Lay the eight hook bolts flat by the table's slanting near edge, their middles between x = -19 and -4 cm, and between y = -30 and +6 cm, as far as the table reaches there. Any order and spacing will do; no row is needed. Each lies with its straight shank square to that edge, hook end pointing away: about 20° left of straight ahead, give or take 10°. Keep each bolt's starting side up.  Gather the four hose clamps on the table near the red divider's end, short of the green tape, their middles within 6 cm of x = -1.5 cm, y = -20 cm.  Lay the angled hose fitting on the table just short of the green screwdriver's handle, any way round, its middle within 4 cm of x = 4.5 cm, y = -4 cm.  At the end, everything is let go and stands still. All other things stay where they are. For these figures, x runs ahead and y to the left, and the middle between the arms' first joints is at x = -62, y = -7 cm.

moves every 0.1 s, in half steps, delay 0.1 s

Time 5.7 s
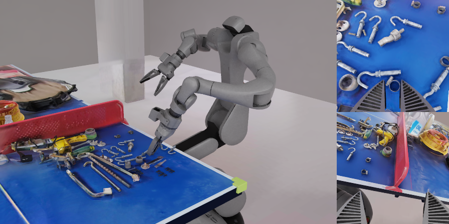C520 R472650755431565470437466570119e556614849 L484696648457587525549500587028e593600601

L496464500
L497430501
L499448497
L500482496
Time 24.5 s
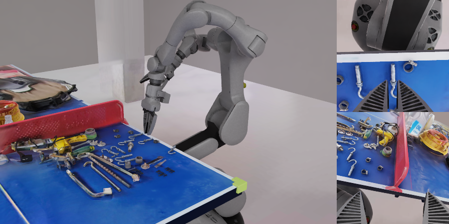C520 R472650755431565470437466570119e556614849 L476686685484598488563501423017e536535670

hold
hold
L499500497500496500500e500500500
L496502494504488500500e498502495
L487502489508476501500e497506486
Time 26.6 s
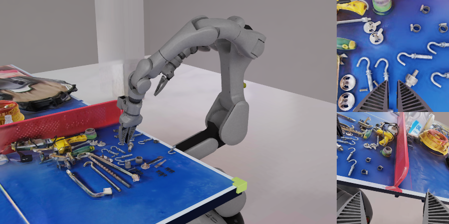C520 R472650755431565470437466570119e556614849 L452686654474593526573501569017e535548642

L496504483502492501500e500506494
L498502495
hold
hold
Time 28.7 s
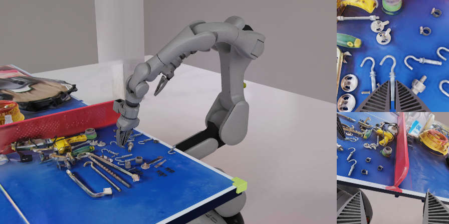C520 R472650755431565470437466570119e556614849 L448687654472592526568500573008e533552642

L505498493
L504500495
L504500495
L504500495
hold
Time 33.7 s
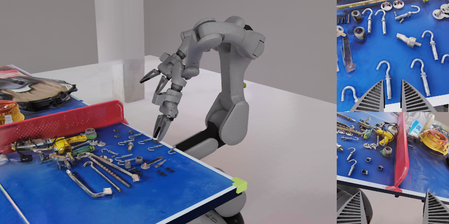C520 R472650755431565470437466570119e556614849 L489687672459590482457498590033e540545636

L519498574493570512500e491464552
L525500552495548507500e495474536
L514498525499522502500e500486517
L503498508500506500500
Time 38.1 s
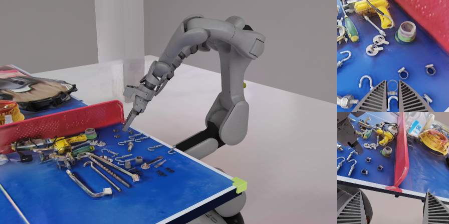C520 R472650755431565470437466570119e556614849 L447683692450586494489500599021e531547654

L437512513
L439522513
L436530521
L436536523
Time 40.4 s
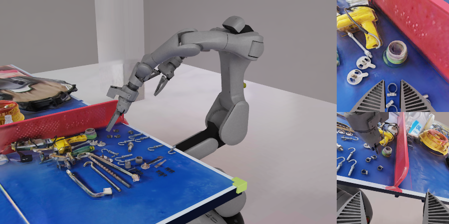C520 R472650755431565470437466570119e556614849 L428686698448585499498500600029e526560658

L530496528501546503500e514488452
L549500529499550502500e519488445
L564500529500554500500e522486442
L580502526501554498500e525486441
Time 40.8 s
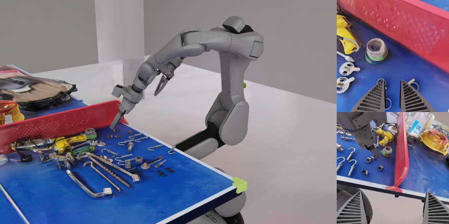C520 R472650755431565470437466570119e556614849 L434685704448584515528500596029e528558650

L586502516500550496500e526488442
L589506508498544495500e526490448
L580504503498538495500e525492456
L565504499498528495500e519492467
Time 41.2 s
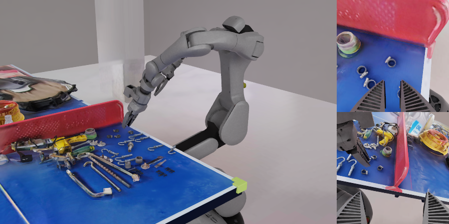C520 R472650755431565470437466570119e556614849 L453686707460586531562500579029e533556640

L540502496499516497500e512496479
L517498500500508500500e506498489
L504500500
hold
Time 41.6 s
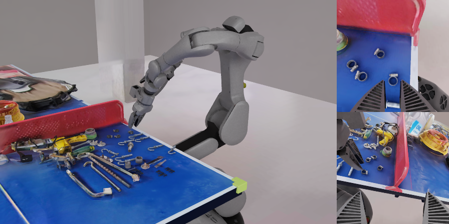C520 R472650755431565470437466570119e556614849 L457686706463586534567500574029e535555636

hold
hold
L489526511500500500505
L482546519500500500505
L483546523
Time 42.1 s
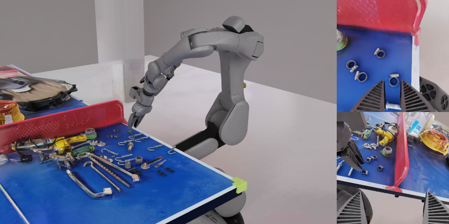C520 R472650755431565470437466570119e556614849 L456690708463587533567500574033e534557638

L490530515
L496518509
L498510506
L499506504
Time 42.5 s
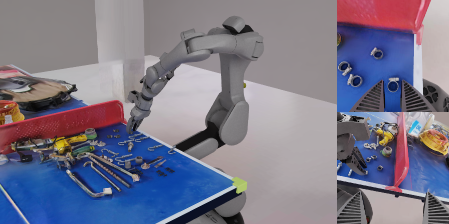C520 R472650755431565470437466570119e556614849 L454695709463587533567500574033e531561640

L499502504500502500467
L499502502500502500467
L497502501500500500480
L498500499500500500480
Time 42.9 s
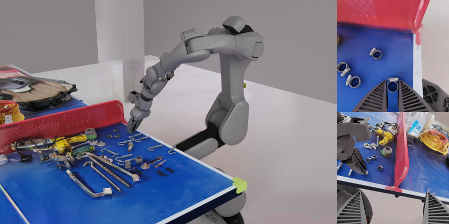C520 R472650755431565470437466570119e556614849 L454695710463587534568500574021e531561641

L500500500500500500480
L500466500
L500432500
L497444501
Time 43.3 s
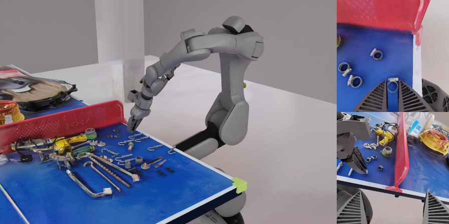C520 R472650755431565470437466570119e556614849 L454691710463587534567500574021e532560640

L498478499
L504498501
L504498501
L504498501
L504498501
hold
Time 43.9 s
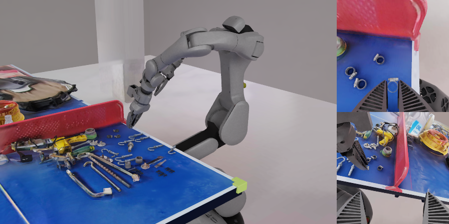C520 R472650755431565470437466570119e556614849 L454687709463587533568500574021e533556640

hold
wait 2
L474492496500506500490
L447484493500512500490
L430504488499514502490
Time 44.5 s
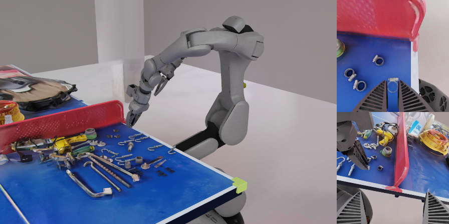C520 R472650755431565470437466570119e556614849 L452686709465587535570499572021e532557641

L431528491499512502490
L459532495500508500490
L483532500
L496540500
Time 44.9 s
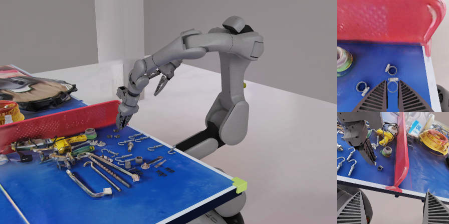C520 R472650755431565470437466570119e556614849 L441689708467587538575500567021e528561648

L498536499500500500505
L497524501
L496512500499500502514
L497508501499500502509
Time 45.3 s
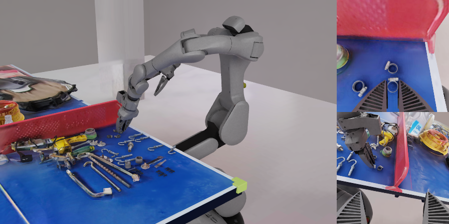C520 R472650755431565470437466570119e556614849 L441694708467587538575499567024e527564649

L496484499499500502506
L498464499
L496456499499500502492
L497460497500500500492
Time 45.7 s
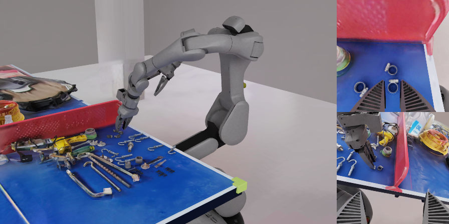C520 R472650755431565470437466570119e556614849 L441690708467586538575500566028e528562648

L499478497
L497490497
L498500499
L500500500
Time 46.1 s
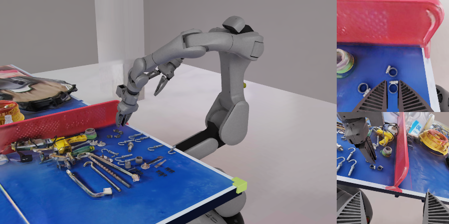C520 R472650755431565470437466570119e556614849 L441686708467587538575499566021e529559648

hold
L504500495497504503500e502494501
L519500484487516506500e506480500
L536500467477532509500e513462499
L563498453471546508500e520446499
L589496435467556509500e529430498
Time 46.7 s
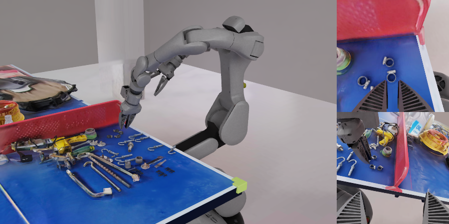C520 R472650755431565470437466570119e556614849 L447687703470590532584509554021e530554648

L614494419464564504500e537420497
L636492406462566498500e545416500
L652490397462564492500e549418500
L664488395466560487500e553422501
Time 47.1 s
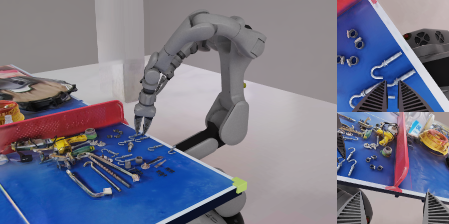C520 R472650755431565470437466570119e556614849 L472688684482597518598517509021e537540647

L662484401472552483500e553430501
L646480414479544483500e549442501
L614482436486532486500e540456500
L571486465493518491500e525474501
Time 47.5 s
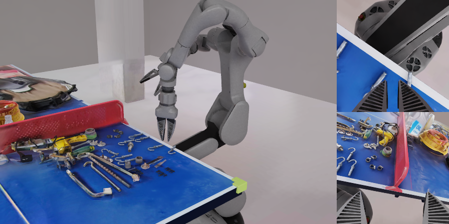C520 R472650755431565470437466570119e556614849 L503686664497600503596504473021e546528647

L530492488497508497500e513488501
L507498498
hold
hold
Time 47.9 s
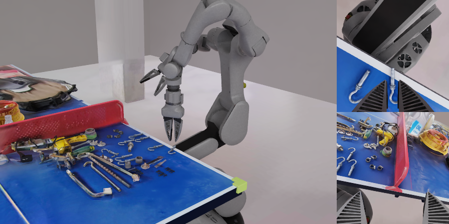C520 R472650755431565470437466570119e556614849 L509685661499600500595501468021e548526647

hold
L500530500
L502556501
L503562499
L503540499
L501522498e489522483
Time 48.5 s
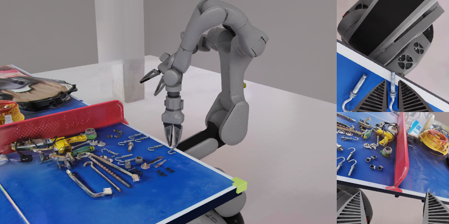C520 R472650755431565470437466570119e556614849 L509694661499600501594501467021e544531647

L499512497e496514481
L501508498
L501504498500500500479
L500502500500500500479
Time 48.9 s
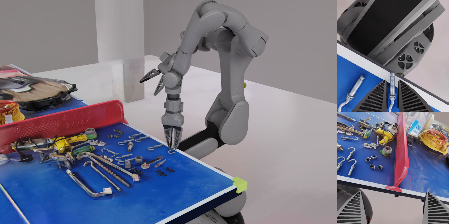C520 R472650755431565470437466570119e556614849 L509696661499600501594501467014e543533645

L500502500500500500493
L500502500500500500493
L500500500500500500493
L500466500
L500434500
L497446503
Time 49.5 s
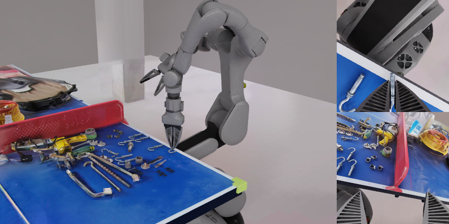C520 R472650755431565470437466570119e556614849 L509692660500600500594500467008e545531645

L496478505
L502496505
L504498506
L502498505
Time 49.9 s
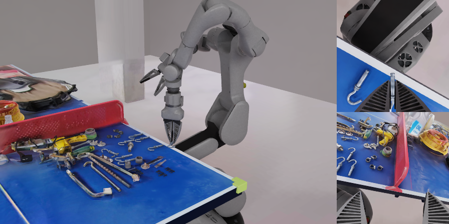C520 R472650755431565470437466570119e556614849 L508687660499600500594501467008e548527645

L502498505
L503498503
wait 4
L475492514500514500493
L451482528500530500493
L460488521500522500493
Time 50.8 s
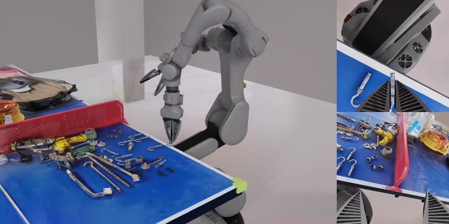C520 R472650755431565470437466570119e556614849 L506686663499600501592501461008e548527646

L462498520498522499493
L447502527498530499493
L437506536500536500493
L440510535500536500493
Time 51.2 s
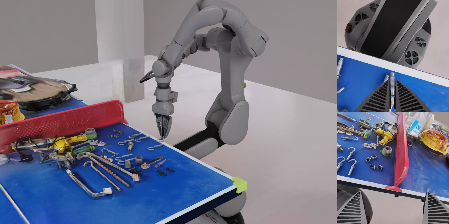C520 R472650755431565470437466570119e556614849 L494684669500600501581501442008e542531651

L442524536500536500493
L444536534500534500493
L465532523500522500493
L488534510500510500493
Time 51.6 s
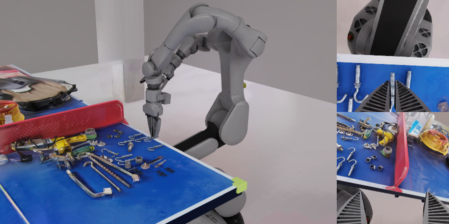C520 R472650755431565470437466570119e556614849 L484689675499600501567501426008e536538655

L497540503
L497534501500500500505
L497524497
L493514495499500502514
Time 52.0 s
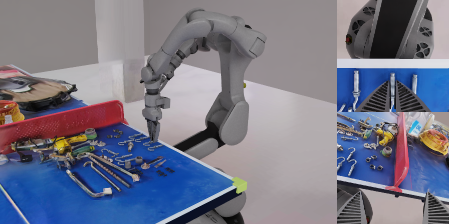C520 R472650755431565470437466570119e556614849 L485694676500600501566501425008e533542656

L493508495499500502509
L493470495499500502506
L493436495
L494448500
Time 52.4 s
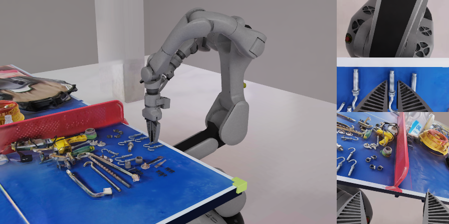C520 R472650755431565470437466570119e556614849 L484690676500600501566501425017e534541656

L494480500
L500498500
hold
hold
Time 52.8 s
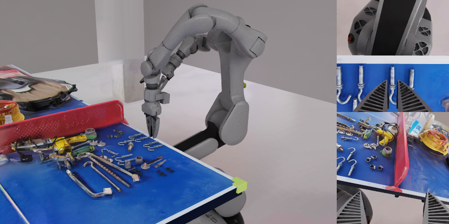C520 R472650755431565470437466570119e556614849 L484687676499600501566501425017e536538655

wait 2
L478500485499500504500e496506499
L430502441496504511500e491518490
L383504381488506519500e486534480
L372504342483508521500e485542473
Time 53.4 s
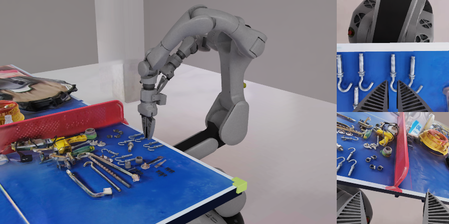C520 R472650755431565470437466570119e556614849 L471687664492600497563503423017e535540654

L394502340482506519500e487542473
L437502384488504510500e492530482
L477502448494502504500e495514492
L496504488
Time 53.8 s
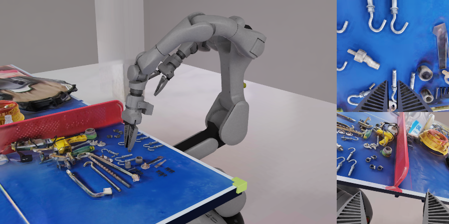C520 R472650755431565470437466570119e556614849 L457686642483598489561501420017e533546650

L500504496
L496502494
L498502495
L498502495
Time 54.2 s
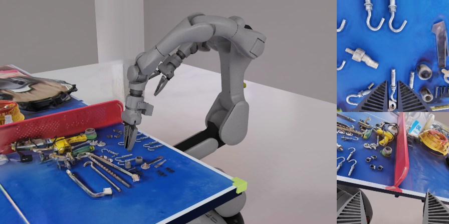C520 R472650755431565470437466570119e556614849 L457686642483598488560501420017e533546650

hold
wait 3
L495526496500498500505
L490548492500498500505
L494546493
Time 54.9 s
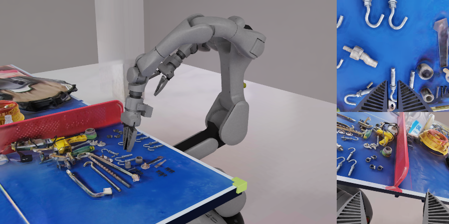C520 R472650755431565470437466570119e556614849 L455691640483598488561501421020e532549650

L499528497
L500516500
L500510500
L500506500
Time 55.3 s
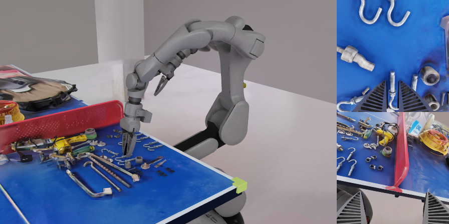C520 R472650755431565470437466570119e556614849 L455695640483598488561501421020e530553650

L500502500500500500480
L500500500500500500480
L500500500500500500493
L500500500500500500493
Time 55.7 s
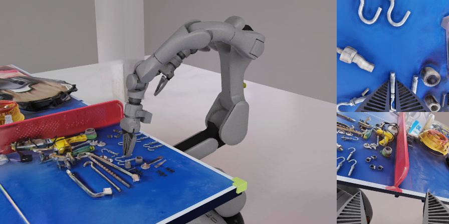C520 R472650755431565470437466570119e556614849 L455695640483598488561501421008e530552650

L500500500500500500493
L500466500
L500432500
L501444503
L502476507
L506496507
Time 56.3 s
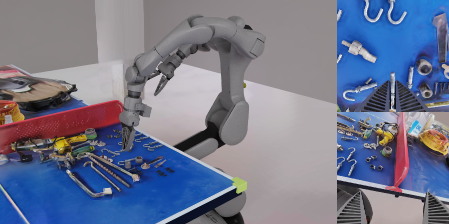C520 R472650755431565470437466570119e556614849 L455687639482598487561501421008e532548650

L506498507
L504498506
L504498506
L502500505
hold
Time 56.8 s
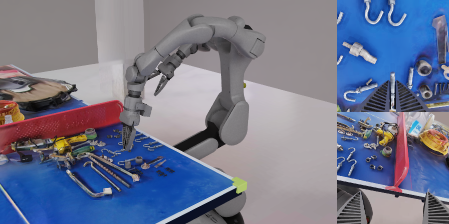C520 R472650755431565470437466570119e556614849 L455687640483598488561501421008e532547651

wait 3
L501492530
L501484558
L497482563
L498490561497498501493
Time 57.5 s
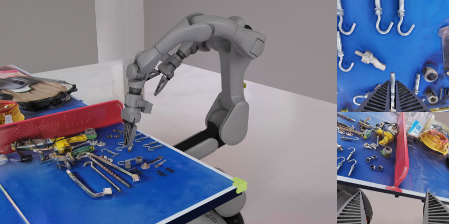C520 R472650755431565470437466570119e556614849 L456685647484598489561501421008e532546653

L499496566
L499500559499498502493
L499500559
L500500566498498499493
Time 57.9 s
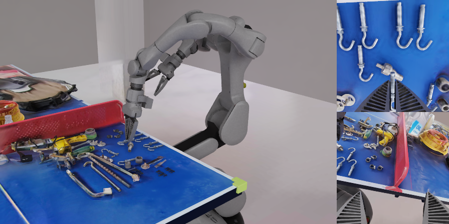C520 R472650755431565470437466570119e556614849 L456684662483598489562502422008e532544659

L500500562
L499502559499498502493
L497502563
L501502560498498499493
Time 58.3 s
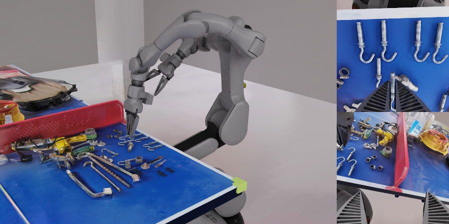C520 R472650755431565470437466570119e556614849 L456684676483598489563502423008e531544666

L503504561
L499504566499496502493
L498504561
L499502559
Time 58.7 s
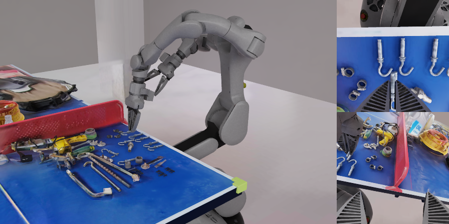C520 R472650755431565470437466570119e556614849 L457684687484598488564501423008e530545672

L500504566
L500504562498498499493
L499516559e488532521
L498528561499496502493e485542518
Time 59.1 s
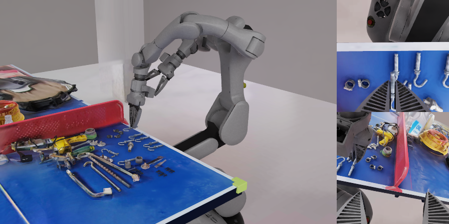C520 R472650755431565470437466570119e556614849 L457684702484598488565501424008e529549679

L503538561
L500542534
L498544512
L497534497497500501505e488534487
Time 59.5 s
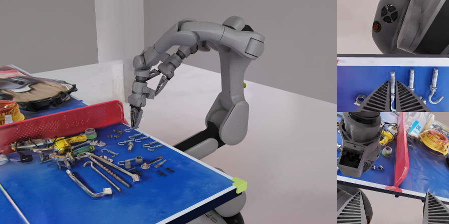C520 R472650755431565470437466570119e556614849 L458692710484598488566501425008e527555682

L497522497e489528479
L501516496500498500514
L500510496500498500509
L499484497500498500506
